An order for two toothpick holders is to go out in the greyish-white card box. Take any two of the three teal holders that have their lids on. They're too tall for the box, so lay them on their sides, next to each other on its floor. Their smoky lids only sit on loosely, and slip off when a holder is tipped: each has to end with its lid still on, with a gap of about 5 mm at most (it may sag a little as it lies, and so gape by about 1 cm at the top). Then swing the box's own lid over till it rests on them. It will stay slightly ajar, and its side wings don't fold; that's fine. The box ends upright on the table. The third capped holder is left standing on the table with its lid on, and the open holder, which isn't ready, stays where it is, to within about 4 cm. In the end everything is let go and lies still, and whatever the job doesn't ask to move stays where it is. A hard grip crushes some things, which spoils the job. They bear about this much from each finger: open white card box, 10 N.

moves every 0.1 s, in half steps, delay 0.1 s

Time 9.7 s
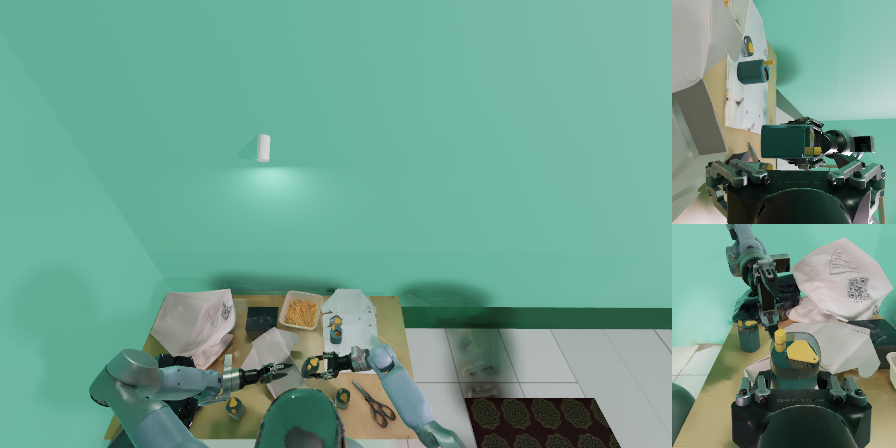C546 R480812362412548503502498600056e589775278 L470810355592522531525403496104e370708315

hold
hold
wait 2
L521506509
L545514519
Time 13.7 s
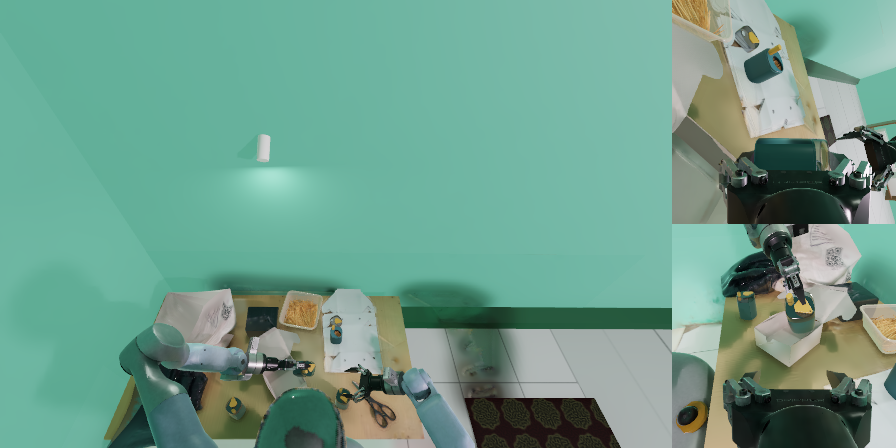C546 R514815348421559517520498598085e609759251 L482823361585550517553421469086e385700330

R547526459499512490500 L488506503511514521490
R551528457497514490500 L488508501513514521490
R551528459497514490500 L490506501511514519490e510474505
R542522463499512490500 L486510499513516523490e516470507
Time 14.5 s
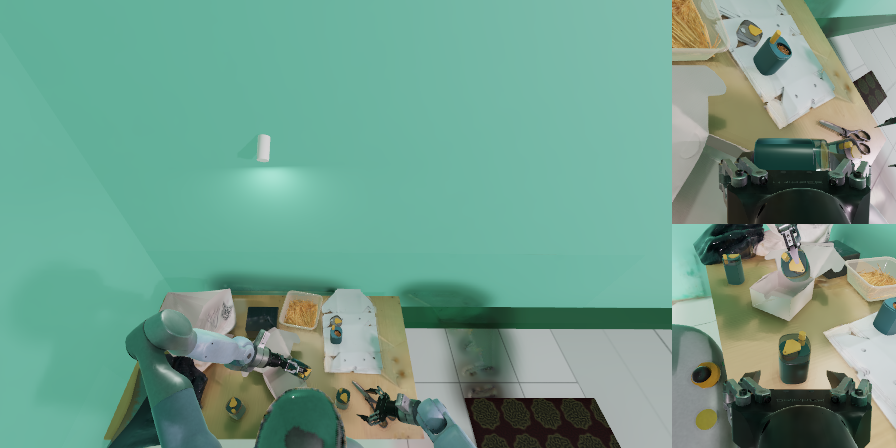C546 R530825335432569527535498594085e615745234 L476828361569571511564446445086e393687334

L482512501516520529490
L482510501518522531490
L482512499516522531490
L484510499516520529490e539476511
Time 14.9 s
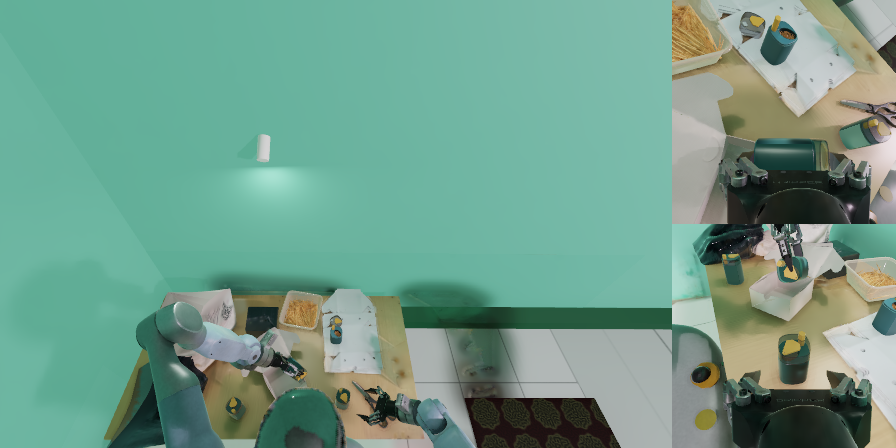C546 R530825335433569527535498593085e614746234 L471831362555583512565467431086e400682337

L488506499509512519490e516488505
L492504497507510514490
L490506503511512519490
L490506499509514519490
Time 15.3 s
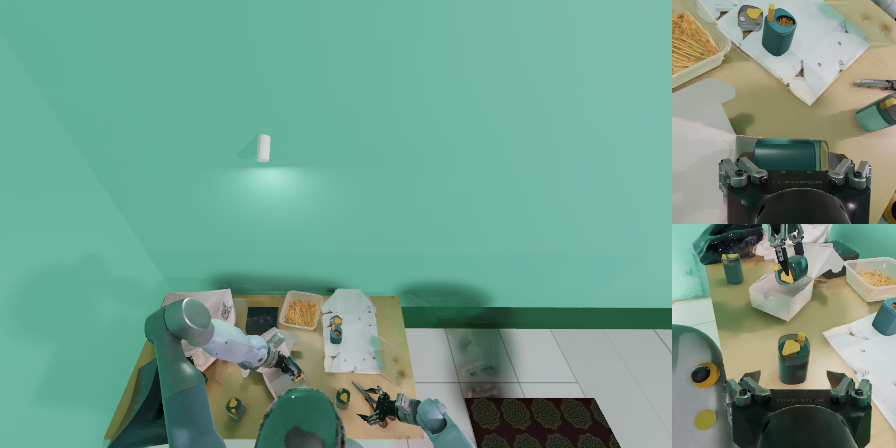C546 R530825335433569527535497593085e614746234 L468833362543589514562482423086e406678339

L492504497505510512490
L490504501505508510490
L488506501507508514490e508500503
L488506501509510517490e508502503
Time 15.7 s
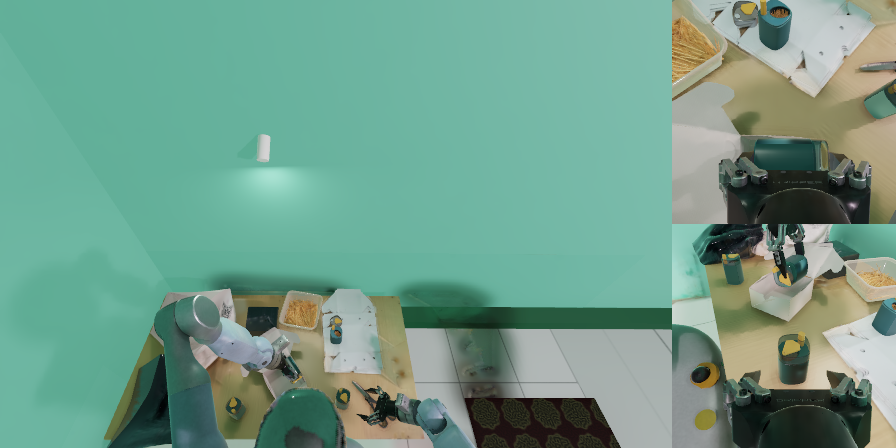C546 R530825335433569527535497593085e614746234 L466834362535592516557492418086e411677340

L496504498505508510490
L498504496502504506490
hold
hold
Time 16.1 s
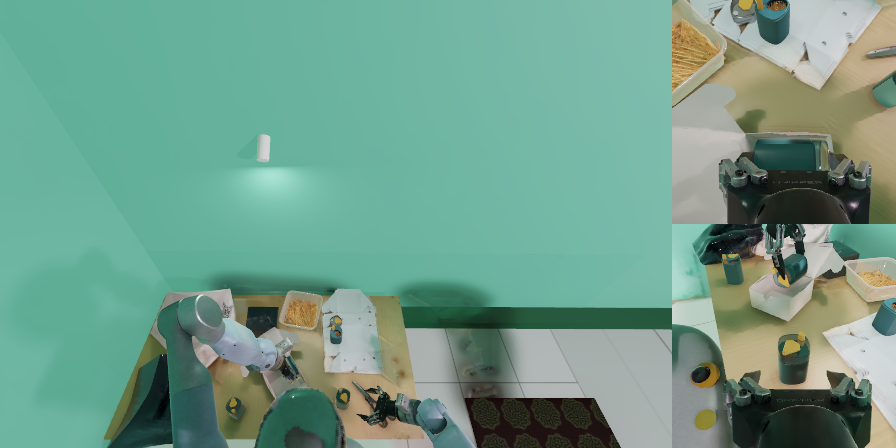C546 R530825335433569527535497593085e614746234 L464835363530594518554499416086e413677341

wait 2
R490514507 L501514508
R479530513 L501528518500498500490
R465548516500504502500 L501546516e487552509
R461556520 L501558508e483564509
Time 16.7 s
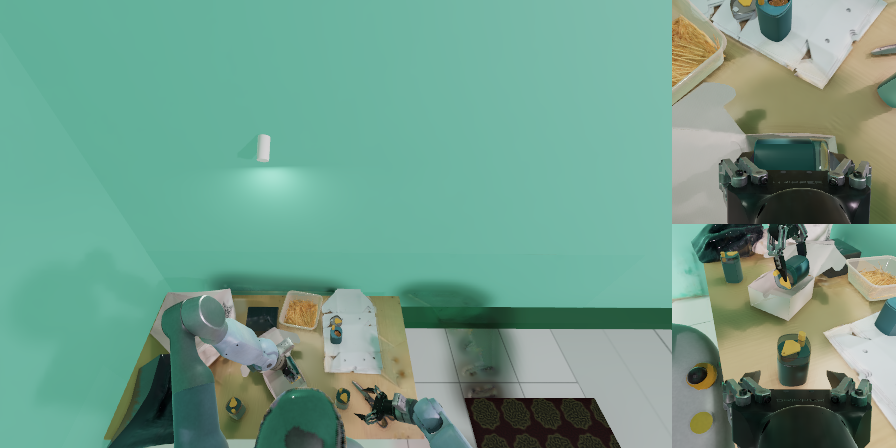C546 R527828337433569528536497593085e612750235 L465839364529594518554499416086e413680342

R471540512 L500542502
R479530515 L500540502
R475534516500502498500 L499548508
R467536514 L498546502e490550503
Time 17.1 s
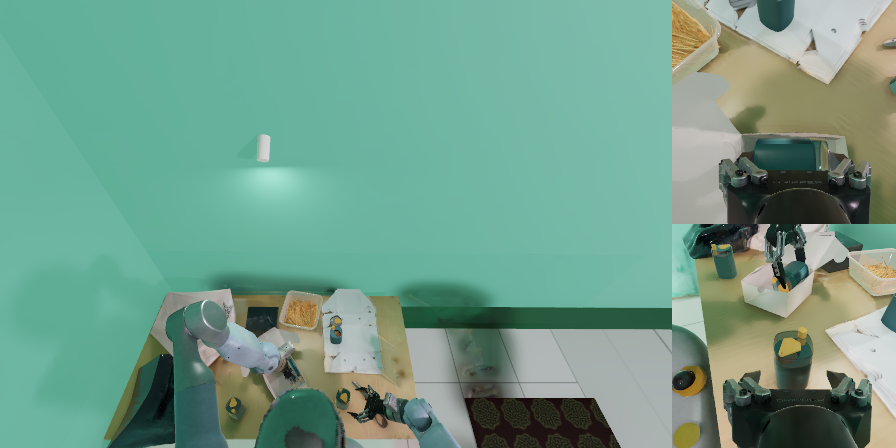C546 R521836339433568529537497593085e607758238 L465848364530594518555499416086e412690343

R469530514 L498530504e482538499
R473528514 L500518506
R473528514 L500516504
R483518509500502500460 L498510504500500500514
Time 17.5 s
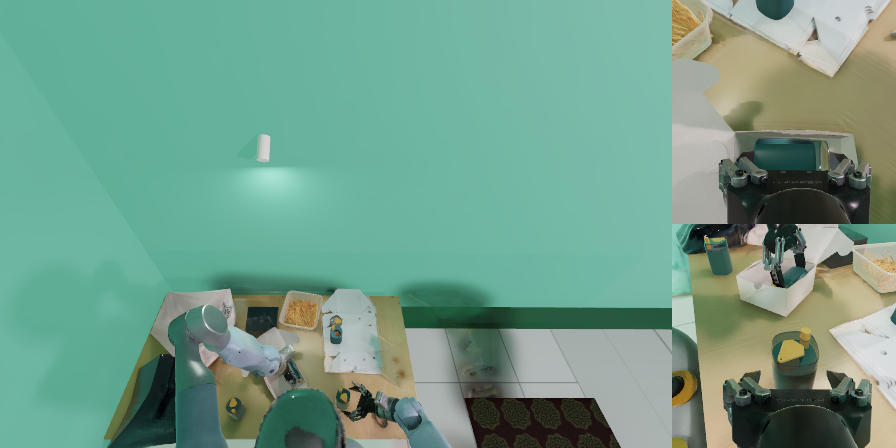C546 R515842342433569529537497593085e602764240 L465854364530594518555498416086e410697344

R496506504500502500460 L496508502500500500514
R502502500500500500460 L492506499500500502512
R500502498500500500460
R500502498500500500460
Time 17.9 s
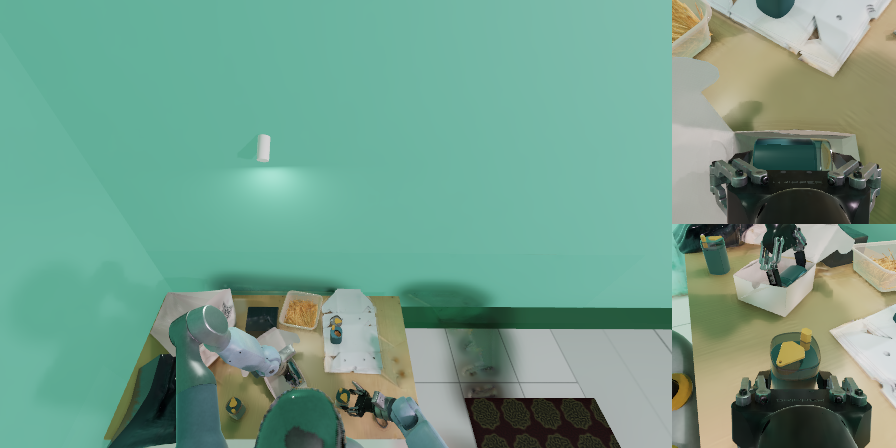C546 R513843343433568530538497592056e601766241 L465855364530594518555498416099e411698344

R500502498500500500460
R500502500500500500460
R500494498 L500474502
R500486498 L500448500
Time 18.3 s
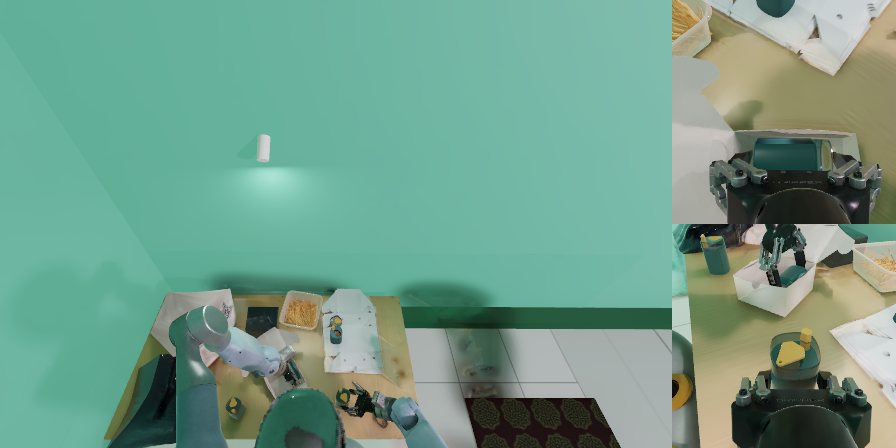C546 R513843343433568530538497592056e601765241 L465854364529594517555498416099e410696343

R500476500 L502428500500498498500e463448480
R502468504 L502424496e457448475
R500474502 L506442498500498496500
R496466502 L506456494493492484500
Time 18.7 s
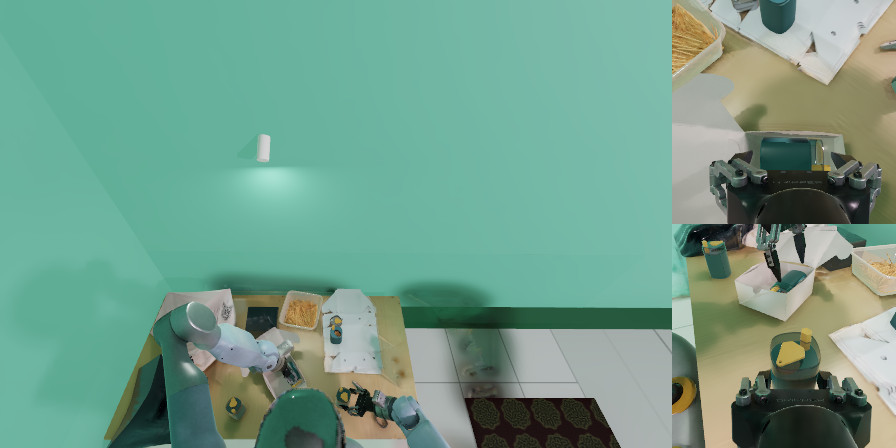C546 R513840343434569530538497592056e602764241 L464842364530594518556498417099e404688340

R492458501500498502490 L501462484486484475500
R483450509502494504490 L493466490486478471500
R477452511502492504490 L499472486486480469500
R467456516504490506490e491516517 L495478486484480469500
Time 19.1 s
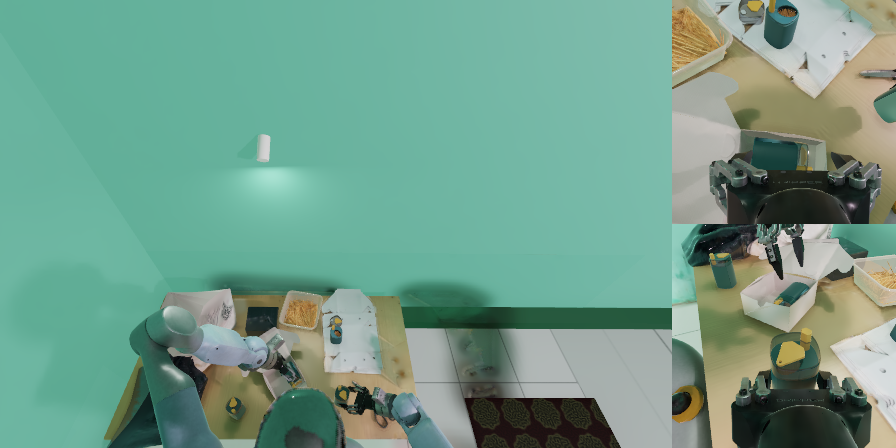C546 R511832343432568528536498593056e603763241 L466835361544589513562481424099e394686334

R459464515503490508490e484522523 L495480490484480471500
R455470521503490510490 L493482490484478471500
R455476519503488508490 L493480488484478471500e443528456
R453478519503488508490 L493480488484478469500
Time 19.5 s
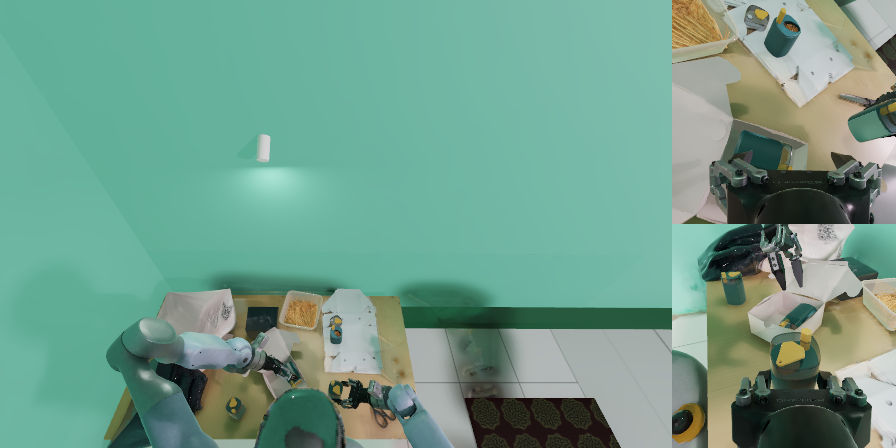C546 R504826345427564523529498596056e601766246 L466830358560579511565459437099e382689326

R453478517503488508490 L495480488484478469500
R453478517501488508490 L495482490486480471500
R453480519501486508490 L495480490486480471500
R455480519503486510490 L495480490484478469500
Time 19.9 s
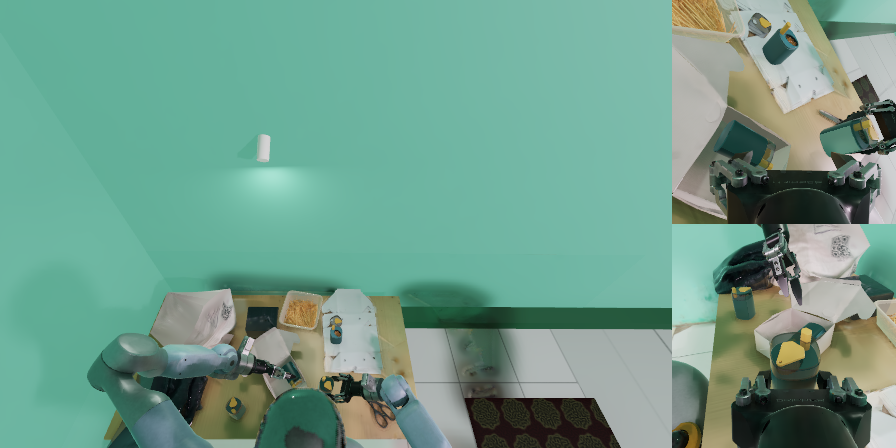C546 R494822348421559517521499598056e598771253 L466825355575566512562438452099e373695318

R455478519503488510490 L493482488484478469500
R455480517501488508490 L493482488484480471500
R453478517503488508490 L493480488484480471500
R457480517503490508490 L493482488486480473500
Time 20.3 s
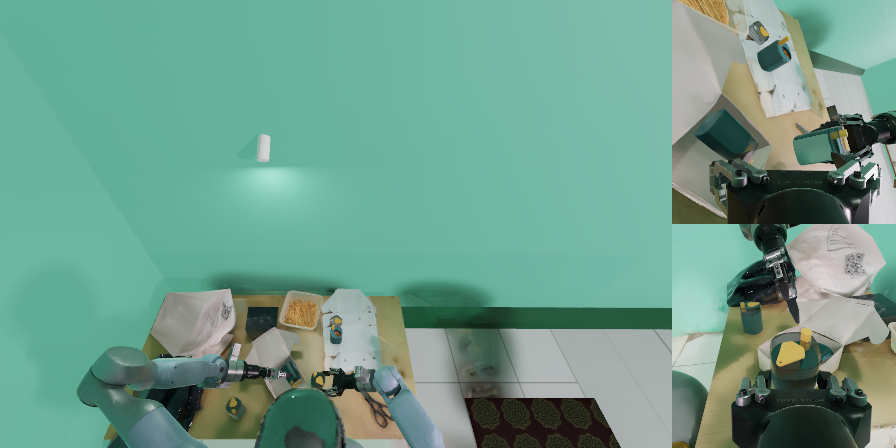C546 R486819351416554511512498599056e593774261 L466820352585550517552421469099e368700312

R461482514501490508490 L493488488487482477500
R471486512502492506490 L497490492489488481500
R477488511502494504490 L496488494491488481500
R480490507502494504490 L496488494491488483500
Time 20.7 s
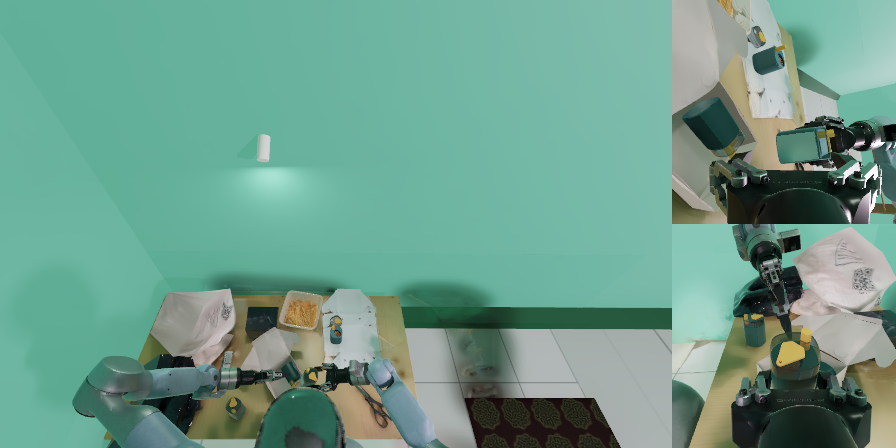C546 R479816353414550507506498600056e589777267 L465816350590537522541411481099e365705309

R482490507502494504490 L495492492491490485500
R486492507 L496492496495492488500
R492492505 L496496500497494492500
R492494503 L496494498497492492500
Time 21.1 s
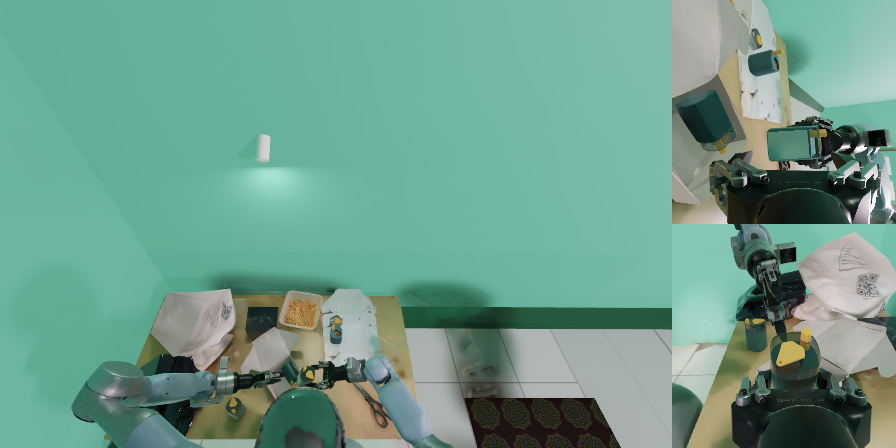C546 R476815354413548505504497600056e587778270 L465814349592530526534407488099e364708307

R490494503500496502490e486508505 L498490496495492488500
R488492503 L497490492493490486500
R491490509 L496492494493490488500
R497494508 L496496496494494494500e505500508
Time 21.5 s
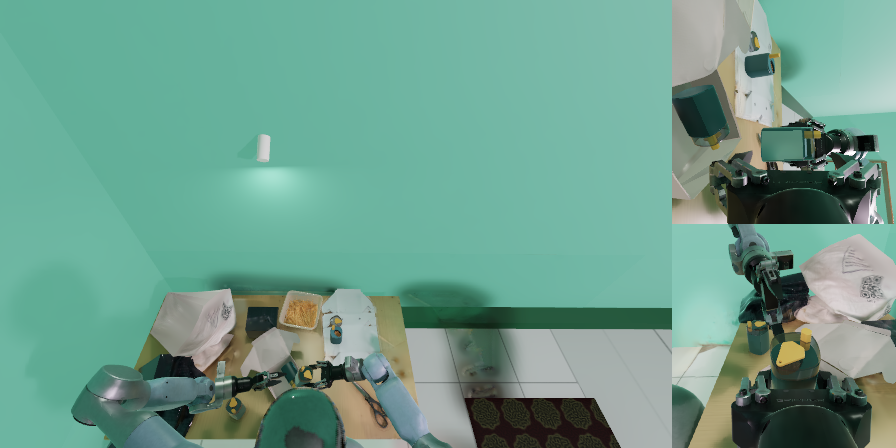C546 R475814354412548503502498600056e585779271 L464812348592523531526404494099e364710306

R498494506 Le507496514
R500496504
R498496504
R498496504
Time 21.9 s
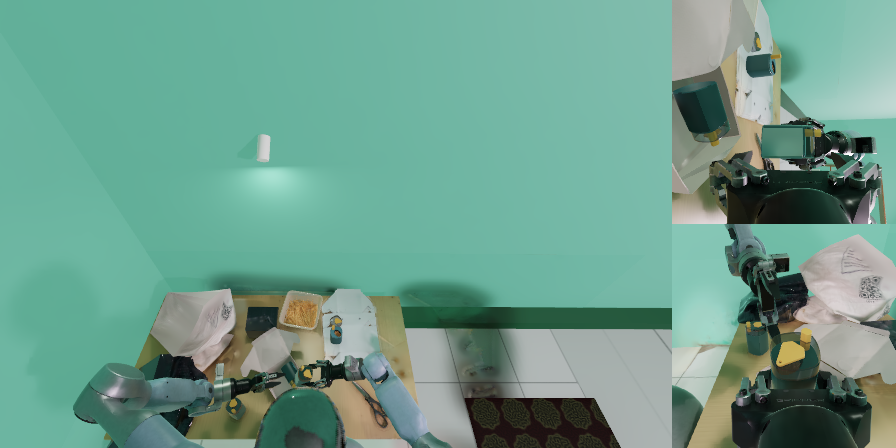C546 R474814354412548503502498600056e585779271 L464812348592523532525403496099e364709307

R500496504 L502496502
hold
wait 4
L524508504
L546516505
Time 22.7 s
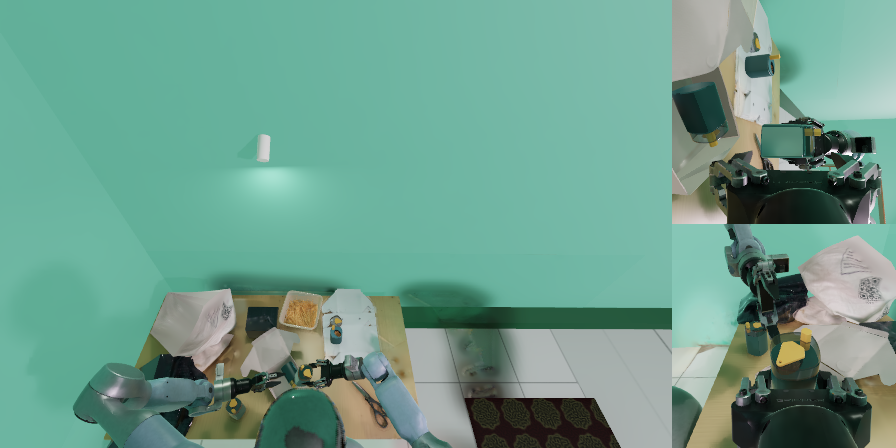C546 R474814355412548503502497600056e585779272 L465812349592522532525403496099e365710307

L562522504
L562522506
L558520508e541518549
L551516511e543514549
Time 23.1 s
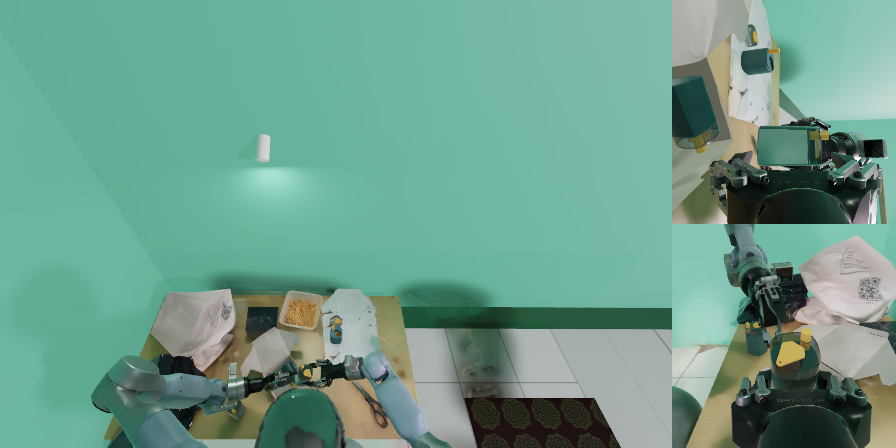C546 R474813355412548503502497600056e585779272 L476815351592522532524403496099e370714314

L536514506
L520510505
L508510503500500500460
L502506500500500500460
